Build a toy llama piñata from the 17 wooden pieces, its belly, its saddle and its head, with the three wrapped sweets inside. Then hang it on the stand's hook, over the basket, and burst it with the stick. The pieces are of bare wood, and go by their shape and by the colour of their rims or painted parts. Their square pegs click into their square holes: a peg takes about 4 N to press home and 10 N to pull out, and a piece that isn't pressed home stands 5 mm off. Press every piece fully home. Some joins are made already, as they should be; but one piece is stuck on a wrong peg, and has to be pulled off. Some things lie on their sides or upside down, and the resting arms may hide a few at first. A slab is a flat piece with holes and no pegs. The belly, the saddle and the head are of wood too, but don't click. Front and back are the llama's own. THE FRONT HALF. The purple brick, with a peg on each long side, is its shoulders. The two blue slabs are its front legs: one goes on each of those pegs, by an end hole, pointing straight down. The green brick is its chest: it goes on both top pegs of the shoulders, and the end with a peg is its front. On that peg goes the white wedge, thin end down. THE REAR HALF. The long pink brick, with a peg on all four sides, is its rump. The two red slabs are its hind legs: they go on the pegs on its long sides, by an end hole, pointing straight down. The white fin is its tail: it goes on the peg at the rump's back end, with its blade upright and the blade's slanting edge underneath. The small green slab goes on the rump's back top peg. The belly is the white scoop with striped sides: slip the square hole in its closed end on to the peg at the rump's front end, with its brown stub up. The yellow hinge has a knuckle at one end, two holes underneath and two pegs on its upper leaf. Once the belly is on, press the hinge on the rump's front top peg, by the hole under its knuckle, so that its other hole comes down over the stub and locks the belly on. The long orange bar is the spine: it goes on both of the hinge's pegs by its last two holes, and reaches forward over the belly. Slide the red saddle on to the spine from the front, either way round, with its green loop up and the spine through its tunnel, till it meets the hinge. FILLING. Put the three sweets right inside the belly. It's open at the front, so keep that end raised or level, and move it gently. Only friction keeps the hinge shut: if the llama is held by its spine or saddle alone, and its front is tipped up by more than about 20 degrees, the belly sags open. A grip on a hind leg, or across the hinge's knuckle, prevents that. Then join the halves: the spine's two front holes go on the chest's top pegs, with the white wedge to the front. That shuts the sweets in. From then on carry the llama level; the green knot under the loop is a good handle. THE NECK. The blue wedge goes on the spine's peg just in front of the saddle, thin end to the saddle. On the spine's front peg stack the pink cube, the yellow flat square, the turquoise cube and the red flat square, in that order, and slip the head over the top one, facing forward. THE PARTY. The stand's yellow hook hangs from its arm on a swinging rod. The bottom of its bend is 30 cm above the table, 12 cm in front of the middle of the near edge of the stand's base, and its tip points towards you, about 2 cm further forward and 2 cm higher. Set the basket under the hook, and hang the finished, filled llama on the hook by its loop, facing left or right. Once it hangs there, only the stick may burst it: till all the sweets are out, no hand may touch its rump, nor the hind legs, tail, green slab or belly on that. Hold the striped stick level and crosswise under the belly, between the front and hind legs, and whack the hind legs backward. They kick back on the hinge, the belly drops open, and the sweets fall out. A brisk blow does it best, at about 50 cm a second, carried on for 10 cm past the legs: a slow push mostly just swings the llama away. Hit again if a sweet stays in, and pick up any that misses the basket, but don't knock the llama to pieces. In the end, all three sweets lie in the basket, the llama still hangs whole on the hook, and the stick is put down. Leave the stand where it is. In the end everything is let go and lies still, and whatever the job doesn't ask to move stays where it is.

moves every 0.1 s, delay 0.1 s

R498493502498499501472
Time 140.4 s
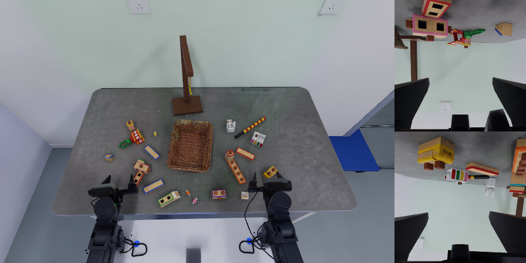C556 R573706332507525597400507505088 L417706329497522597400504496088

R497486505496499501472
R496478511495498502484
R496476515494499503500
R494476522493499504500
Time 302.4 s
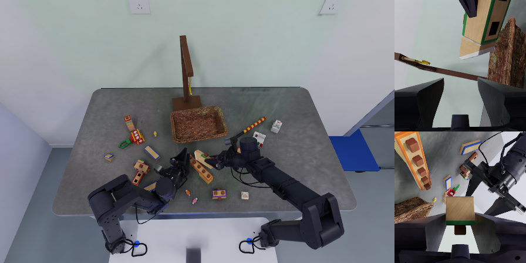C556 R511693342411539523455433441031 L489694350536488593520598504045

R509511480514486491490
R509511480514485492490
R509510480514485493490
R509509479514485494490
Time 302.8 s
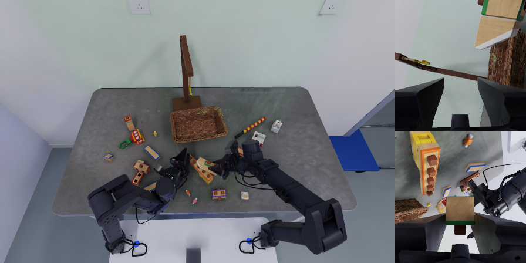C556 R514697336412545516460450423031 L489694350536488593520598504045

R509509478513484495490
R508509478513484496490
R508509477513484496490
R508509477514484497490
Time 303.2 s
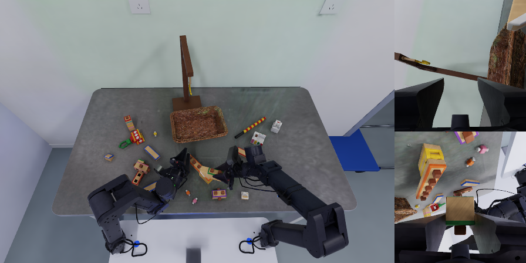C556 R517700329413549509473468409031 L489694350536488593520598504045

R508510476513483498490
R507515476513483500490
R506517477512484501490
R504512483508489501490
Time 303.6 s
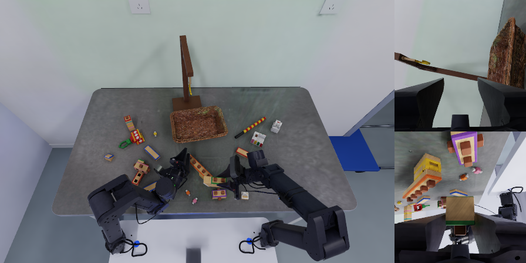C556 R521705321414550501491486401031 L489694350536488593520598504045

R501510489504493501490
R500511492502496502490
R500513493501497502490
R500509494501497502490
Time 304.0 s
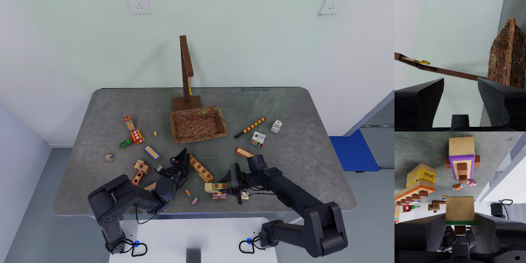C556 R522711318414551498499494400031 L489694350536488593520598504045

R500506494500497502490
R499505494
R499505494499498501490
R499505495500498501490
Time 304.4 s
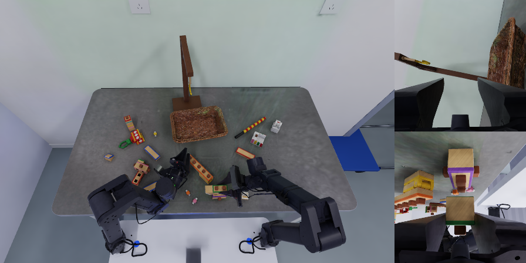C556 R522714317414551497501496400031 L489694350536488593520598504045

R500506495
R500504495
R499501496
R499499496
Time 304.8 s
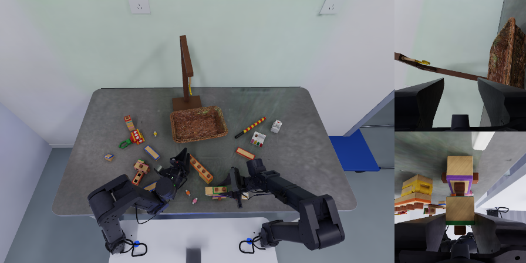C556 R522717316414551497502498400031 L489694350536488593520598504045

R499499496
R499499496
R499498496
R499498496
R499499496
R499499496
R499499496
R499498496
R499498496
R499499496
R499499496
R499498496
R499498496
R499498496
R499499496
R499499496498499501490
R499498496
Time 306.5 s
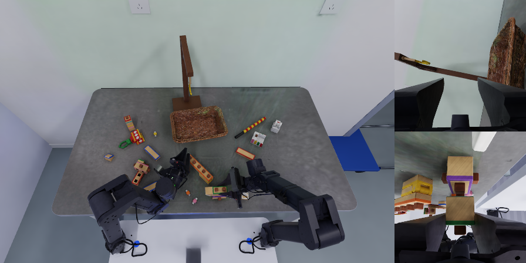C556 R522717316414551497502498400031 L489694350536488593520598504045

R499498496
R499499497
R499499497
R500501498
R501503500497499501490
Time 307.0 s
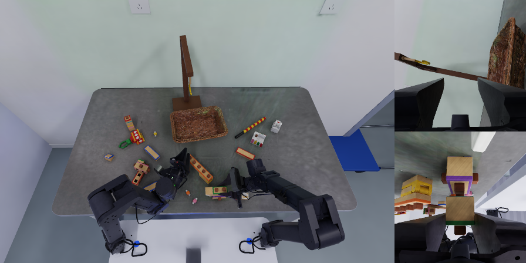C556 R522717316414551496503498400031 L489694350536488593520598504045

R501503501
hold
R499498498
R499498498
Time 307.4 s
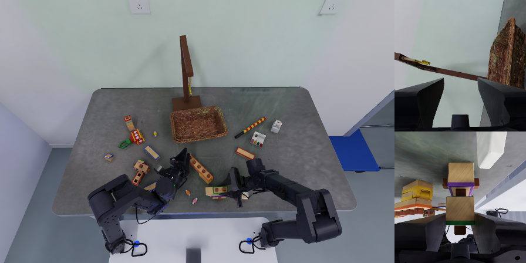C556 R523719317414551495503496400031 L489694350536488593520598504045

R499498498
R499498498
R499498498
R499498498
R499498498
R499498498
hold
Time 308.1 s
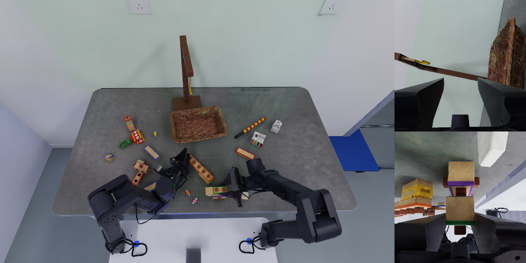C556 R523718317414550495504496400031 L489694350536488593520598504045

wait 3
R500500499
hold
hold
R500501499
R500502499
R500503499
R500504499
R500503500
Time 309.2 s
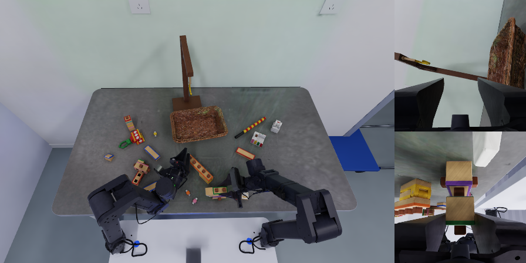C556 R523718316414550494504495400031 L489694350536488593520598504045

R500503500
R501504500
R501504499
R501503499
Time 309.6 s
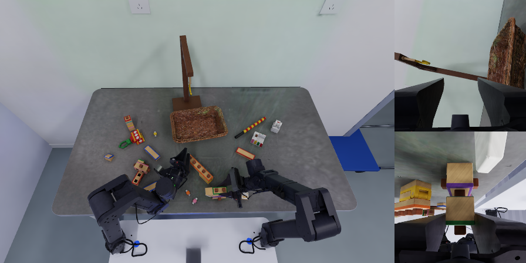C556 R523719316413550494504495400031 L489694350536488593520598504045

R501502500
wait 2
R503507500501501497490
R505512500500501495490
R506516499500501493490
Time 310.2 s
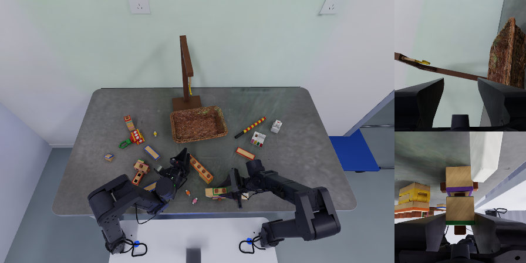C556 R523720316413550494504495400031 L489694350536488593520598504045

R508519498499501492490
R508518498499501492490
R508518499499501491490
R508519499500501491490
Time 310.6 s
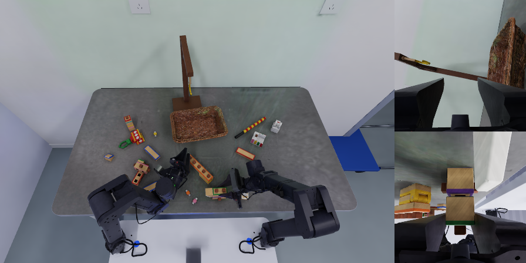C556 R523721316413549495504495400031 L489694350536488593520598504045

R508518498500502491490
R508517498500502490490
R504507500500501495490
R500499502501500499490
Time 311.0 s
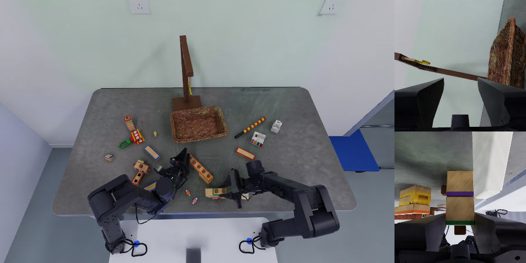C556 R523721316413549495504496400031 L489694350536488593520598504045

hold
hold
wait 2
L502502509500499505500
L506504518499498509500
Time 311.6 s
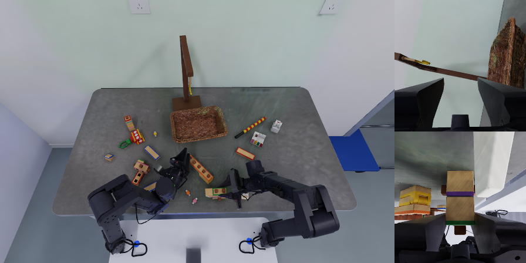C556 R523721316413550495504496400031 L489694350536489593520598505045

L508508528498497515500
L510513533496498519500
L506511522497499514500
L505512522496499514500
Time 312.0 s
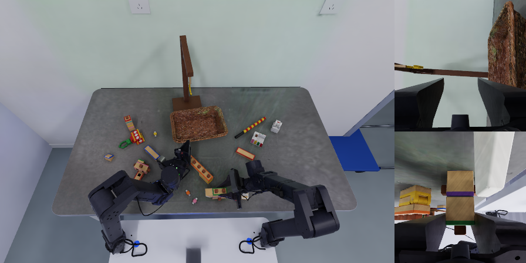C556 R523721316413550495504496400031 L490695360533496594504600503045

L505511530496498517500
L503509525497499514500
L500511524495499515500
L499511531495499517500
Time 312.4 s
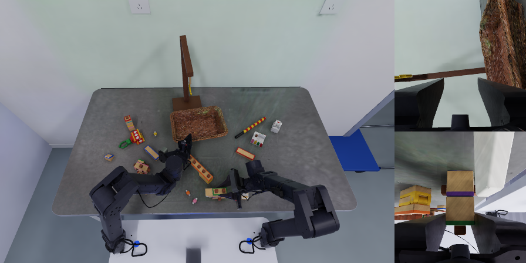C556 R523721316413550495504496400031 L491697370530505595488599499045

L498508524496499513500
L496511523494500514500
L494509530493499516500
L494508524495499513500
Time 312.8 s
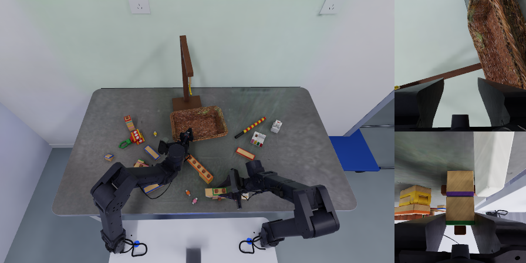C556 R523721316413550495504496400031 L489699380527515595471595493045

L491510522494500514500
L489510527492500517500
L490506522494500512500
L486510520493500513500
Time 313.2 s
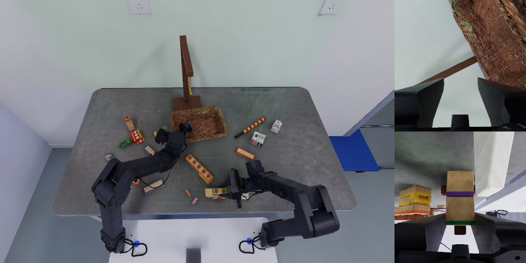C556 R523721316413550495504496400031 L485699390522526594456588485045

L484512524490501516500
L475511527488501517500
L471513524486501517500
L471517518484501516500
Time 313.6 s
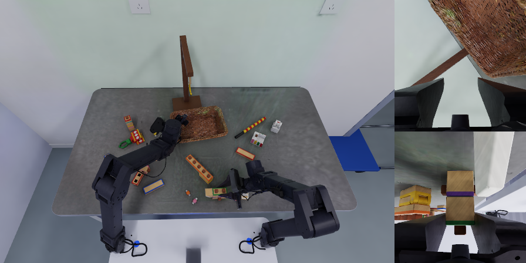C556 R523721316413550495504496400031 L477701399516541590441577476045

L470518513483502516500
L469519507481502514500
L467520503480502512500
L468522497480501510500
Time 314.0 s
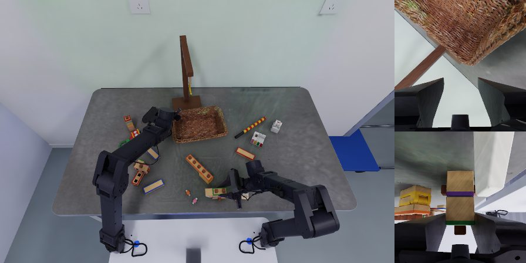C556 R523721316413550495504496400031 L465705404508561579429559462045

L468523492479501508500
L471522486479501506500
L472522483478500505500
L474522478478499503500
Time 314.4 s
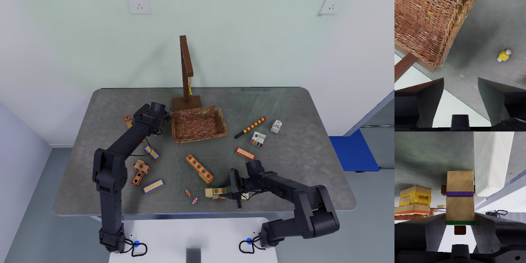C556 R523721316413550495504496400031 L453710401503579561424541450045

L476522475478498502500
L478519472478497501500
L479517471478497500500
L481514471480496500500
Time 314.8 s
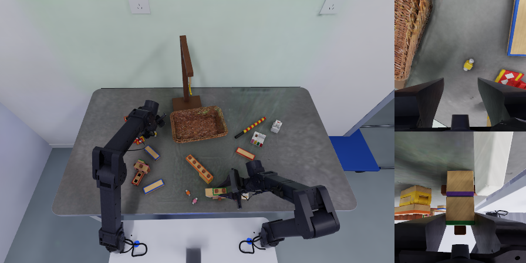C556 R523721316414550495503496400031 L444716392500593538425525439045

L483511474482496500500
L487508478485497500500
L490508482488497500500
L492508485491497500500
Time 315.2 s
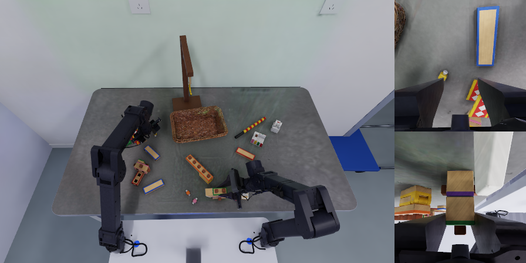C556 R523721316414550495503496400031 L439719384500598518427513433045

L494507488493497500500
L495506490494497500500
L495507491494498500500
L495507491494498500500
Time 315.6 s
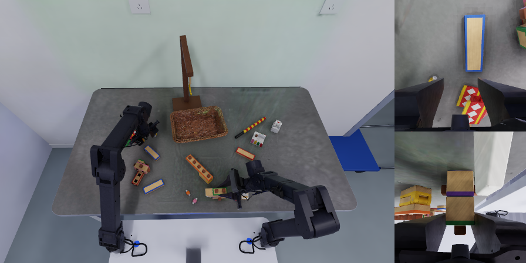C556 R523721316414550495503496400031 L437720380500599511428508431045

L495506492494498500500
L495506492494498500500
L497504495496498500500
L498502497497498500500
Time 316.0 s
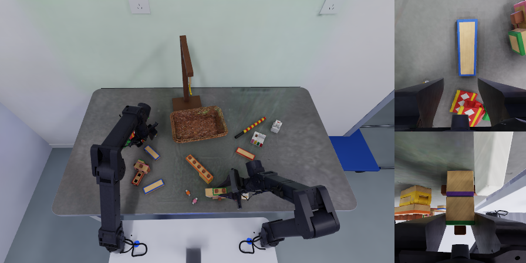C556 R523721316414550495503496400031 L436721378501600505429504429045

L499501499
L499502498
L498503498
L498502499
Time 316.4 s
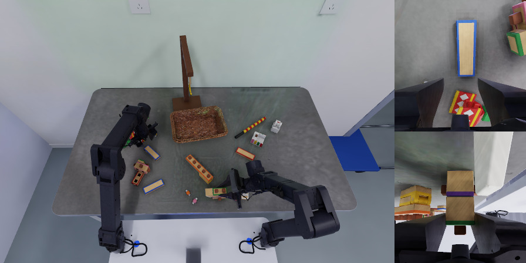C556 R523721316414550495503496400031 L436721378501600505429504429045

L499502498
L499502498
L499502499
L499502498
L499502498
L499502498
L499502498
L499502498
L499502499
L499502500
hold
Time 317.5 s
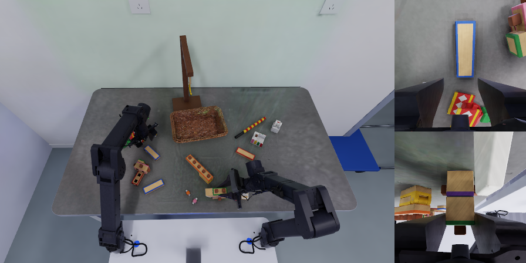C556 R523721316414550495503496400031 L436722377501600503430503428045

hold
hold
L498507497499500500500
L497514494497500500500
L498512495
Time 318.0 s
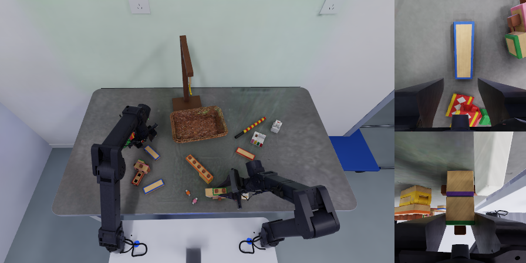C556 R523721316414550495503496400031 L435724376501600502430502428045

L499510500
L500511501
L500510501
L501509501
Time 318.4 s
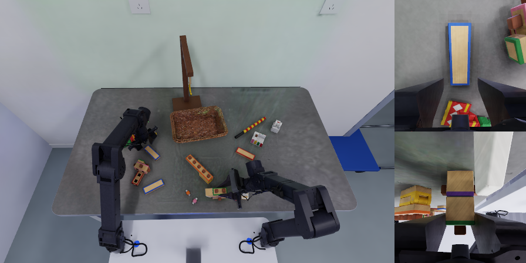C556 R523721316414550495503496400031 L435728375501600500431501428045

L501508501
L501509501
L501509501
L501508501
